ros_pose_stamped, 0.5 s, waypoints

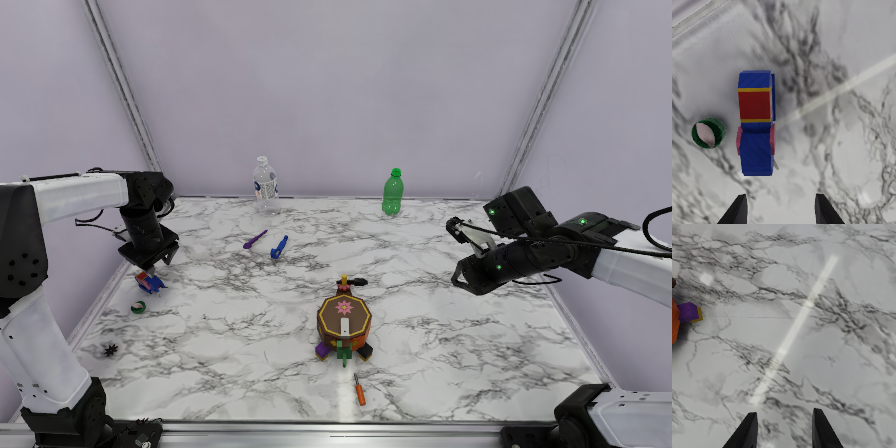R 249 -254 171, 45 29 -85, 49 -87 -4, 28. L 343 415 92, 10 16 -98, 87 -49 1, 42. Camera -174 1 659, 77 -1 -64, 0 -100 1
right_pose: {position: {x: 0.2488, y: -0.2543, z: 0.1706}, orientation: {x: -0.930, y: -0.240, z: -0.263, w: 0.088}}
right_gripper: {position: 0.0282}
left_pose: {position: {x: 0.3433, y: 0.4149, z: 0.0923}, orientation: {x: -0.858, y: -0.504, z: -0.085, w: 0.045}}
left_gripper: {position: 0.0425}

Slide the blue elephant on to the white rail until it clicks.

right_pose: {position: {x: 0.2549, y: -0.2567, z: 0.1769}, orientation: {x: -0.934, y: -0.230, z: -0.266, w: 0.067}}
right_gripper: {position: 0.0285}
left_pose: {position: {x: 0.3355, y: 0.4355, z: 0.0865}, orientation: {x: -0.855, y: -0.502, z: -0.111, w: 0.065}}
left_gripper: {position: 0.0429}
